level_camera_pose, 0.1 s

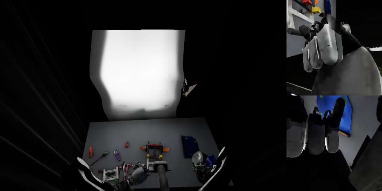R 453 1121 378, 41 91 9, 22 0 -98, 54, tips 29 115 76, 32 35 83, 25 75 10, 40 75 -2, 55 74 -17. L -51 1056 311, 18 96 21, 91 -24 33, 65, tips 31 -120 72, 33 -29 76, 16 -73 11, 31 -72 -4, 44 -72 -18. Camera 1193, -1 71 71, 100 2 0
R613780344541591509522500402054t500500500i500500500m500500500r500500500l500500500 L487764328518596521591476533065t500500500i500500500m500500500r500500500l500500500

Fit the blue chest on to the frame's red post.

R613780344541591509522500402051 L488770325513597521597483519071t500501500i500499500
